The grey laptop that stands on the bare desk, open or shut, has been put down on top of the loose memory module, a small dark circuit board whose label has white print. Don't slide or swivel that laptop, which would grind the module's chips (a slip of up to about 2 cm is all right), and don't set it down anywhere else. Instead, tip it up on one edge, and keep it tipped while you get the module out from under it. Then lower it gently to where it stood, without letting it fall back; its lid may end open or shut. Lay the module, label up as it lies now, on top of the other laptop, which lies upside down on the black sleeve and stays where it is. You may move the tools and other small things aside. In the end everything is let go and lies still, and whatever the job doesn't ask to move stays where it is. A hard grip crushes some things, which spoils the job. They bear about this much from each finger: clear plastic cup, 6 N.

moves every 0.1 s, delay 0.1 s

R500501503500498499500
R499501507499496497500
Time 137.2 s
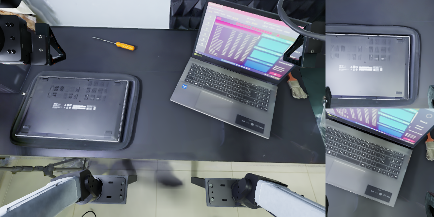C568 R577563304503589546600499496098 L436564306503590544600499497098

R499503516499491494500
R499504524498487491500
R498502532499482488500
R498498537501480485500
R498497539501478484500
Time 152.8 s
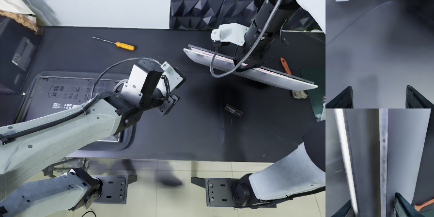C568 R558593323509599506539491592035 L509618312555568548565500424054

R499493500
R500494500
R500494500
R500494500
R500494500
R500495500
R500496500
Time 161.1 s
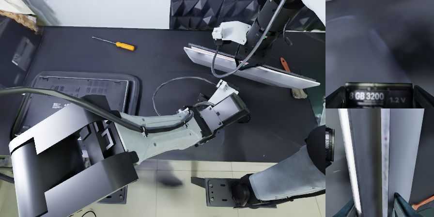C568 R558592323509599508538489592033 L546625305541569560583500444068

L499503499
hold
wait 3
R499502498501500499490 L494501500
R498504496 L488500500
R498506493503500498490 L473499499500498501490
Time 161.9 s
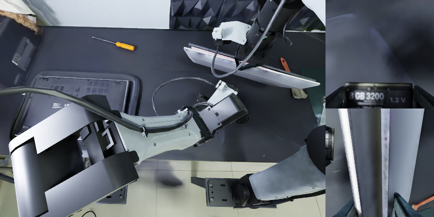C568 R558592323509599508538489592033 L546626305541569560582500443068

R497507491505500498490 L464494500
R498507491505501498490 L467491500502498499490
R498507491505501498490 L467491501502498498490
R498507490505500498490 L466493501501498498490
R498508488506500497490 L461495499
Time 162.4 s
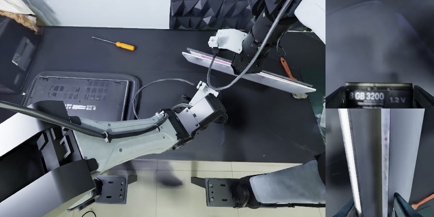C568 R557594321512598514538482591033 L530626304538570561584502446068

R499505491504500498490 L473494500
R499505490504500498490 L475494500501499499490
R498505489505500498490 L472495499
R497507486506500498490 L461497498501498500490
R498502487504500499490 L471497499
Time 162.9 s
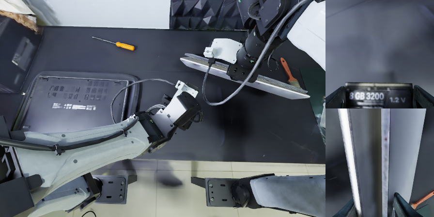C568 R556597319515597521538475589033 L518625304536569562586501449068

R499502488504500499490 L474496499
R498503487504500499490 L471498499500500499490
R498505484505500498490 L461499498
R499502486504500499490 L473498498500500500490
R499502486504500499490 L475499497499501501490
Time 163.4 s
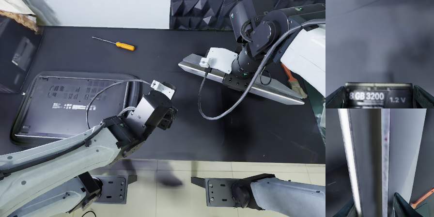C568 R555601316518594528537467587033 L500623304534568565589500454068

R499503485504500499490 L470501496498501501490
R498505484505499498490 L459504494497499502490
R499502486503499499490 L470504494498500502490
R499502486503499499490 L473504493497502502490
R499502485504499499490 L470506493497502502490
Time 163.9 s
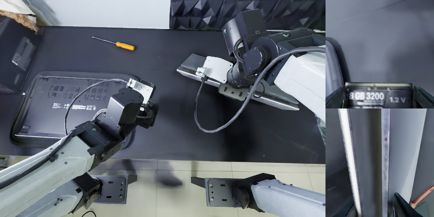C568 R554605314521592534536460584033 L487621305532566568590500457068

R499505484505499498490 L459505493497501502490
R500501486503499499490 L473505492497502502490
R500501486503499499490 L476506492496504502490
R500502485503499499490 L474508491496505502490
R499504484504499498490 L462508492496503501490
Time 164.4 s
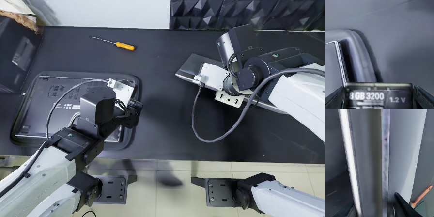C568 R553608312523589540535455582033 L475620305529566569592501460068

R500500486 L476506492496504501490
R500500486502499499490 L480506492496507500490
R500502485503499499490 L479507492496509500490
R500504484504499499490 L466505494497506499490
R500501485503499499490 L481503494498508499490
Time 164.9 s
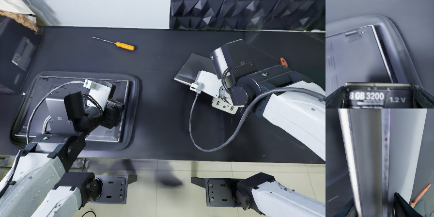C568 R552612310526585546534448578033 L456622304525568569594501465068

R500500486503499499490 L485502495498510498490
R501501485503499499490 L482500497499510498490
R501502485504499499490 L472498500500507498490
R501503484505499499490 L472498502501508498490
R501504485506499499490 L475500502502510498490
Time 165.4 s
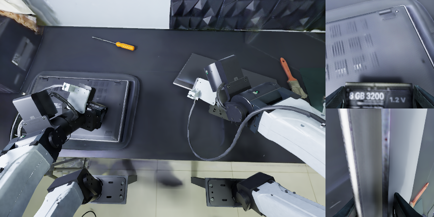C568 R552615308527582551533442575033 L444625303524570567594500466068

R501506484506499499490 L482505502502510498490
R501506485507499499490 L490508502503509498490
R501505486507499499490 L501507503503508498490
R501505486507499498490 L503505505504507499490
R501505487506499498490 L505502504504505498514
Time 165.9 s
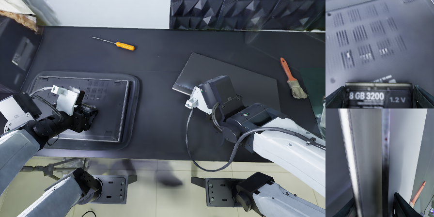C568 R551620306529574560531433568033 L434629302527571565592499462068

R501505488506499498490 L506501502502504497505
R502505488506499498490 L507501500501503496517
R502506489506499497490 L507500500500503496510
R502506489506499497490 L507493499500502496510
R502507490506500497490 L507486499499502496500
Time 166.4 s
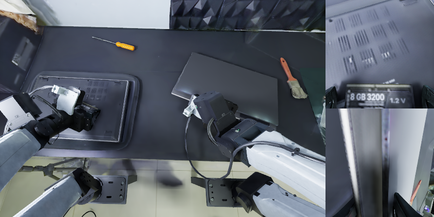C568 R551624304531568566528427562033 L433629304528569567592502460086

R502506491505500497490 L505472498499502496500
R502505492504500498490 L503458499500502497500
R502503492503500498490 L502455498500502497500
R502503492503500498490 L504456493498502496500
R502503493504500498490 L507460488496502495500
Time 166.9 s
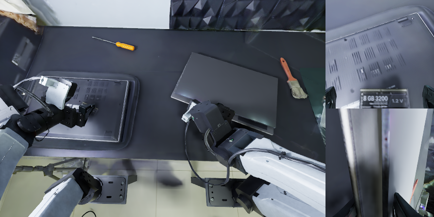C568 R550627302533562572525421556033 L433617304527567569591504459088

R502503493504500498490 L507460487496502494500
R502504493504500498490 L507460487496502495500
R502504493504500498490 L507460487496502495500
R502504493504501498490 L509469489496502495500
R502503494504501498490 L509477490497502495500
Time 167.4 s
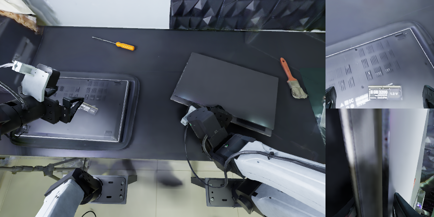C568 R550630302534557575523418552033 L431601302527568568591504459088

R502503494503501498490 L509488491497501495500
R502502494503500498490 L508494493498501495500
R503499495503500498514 L506494496499501496500
R503497496503500498509 L505493498500501497500
R502492497503501499511 L505493499
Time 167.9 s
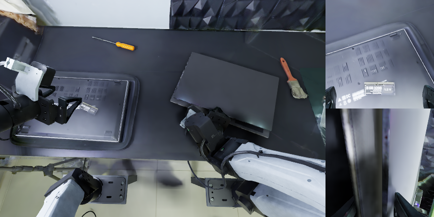C568 R550632300535554576521416550039 L432598300529569566591500459088

R501490497502501500500 L504492500
R500488496501501501509 L504493500
R499488494499501502507 L503495500
R497487491499501502509 L502498500
R495486490498500503506
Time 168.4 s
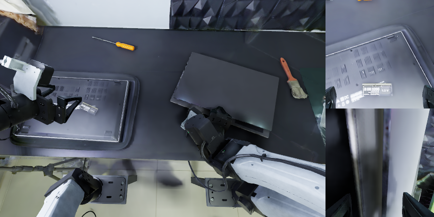C568 R551631299536554576520416550052 L433596300531568566591499459088

R494483489498501504507
R495481488497502504500
R495472488495502505506
R496463487492501505500
R499457488492501505505
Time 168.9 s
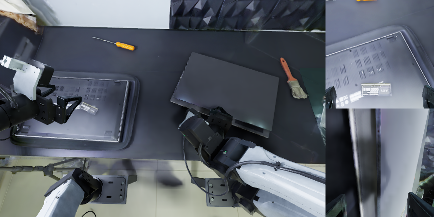C568 R548626296534559573522419554063 L433596300531568566591498458088

R502459488491501504500
R506468486491501501500
R508477487492501500500
R507480488493501500500
R506480490495501501500
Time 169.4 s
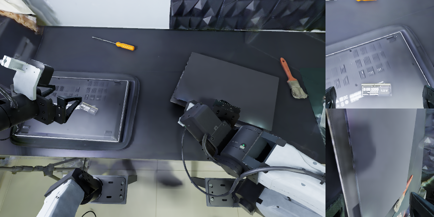C568 R546613294531566568525425561066 L433596300531568566591498458088

R505478493497501503500
R504479494499501503500
R505480495499501503500
R504482495500501503500
R504481496500501503500
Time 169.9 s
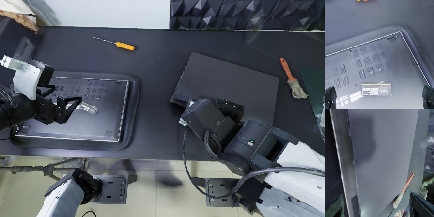C568 R546610293531569565525428565066 L433596300531568566591498459088

R504481496500501503500
R504481497501502504500
R504483497501501503500
R504486497501501503500
R504488497502501503500
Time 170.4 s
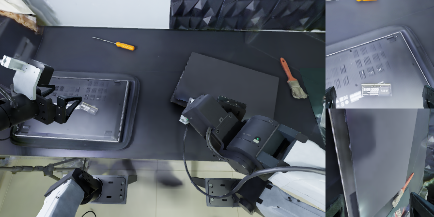C568 R546607293531571563525430566066 L433596300531568566591499459088

R504487497502501503500
R503487497502501503500
R503487498503501503500
R503489498503501503500
R502494499
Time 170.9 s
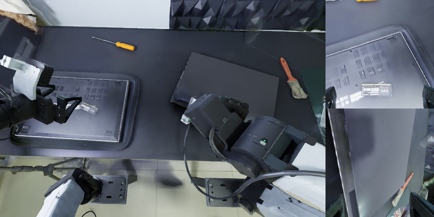C568 R546605292530571564527429566067 L433596300531568566591499459088

R502498499
hold
hold
hold
hold
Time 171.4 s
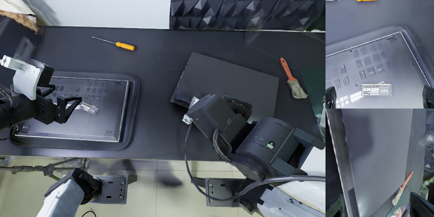C568 R547604292530571564528429565067 L433596300531568566591499459088

hold
hold
hold
hold
hold
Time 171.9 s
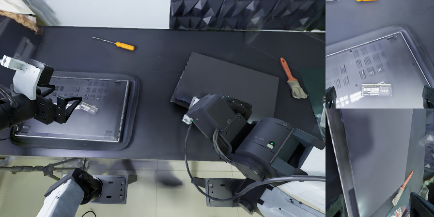C568 R547604292530571564528429565067 L433596300531568566591499459088

hold
hold
hold
hold
hold
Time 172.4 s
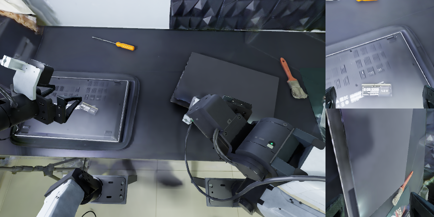C568 R547604292530571564528429565067 L433596300531568566591499459088

done
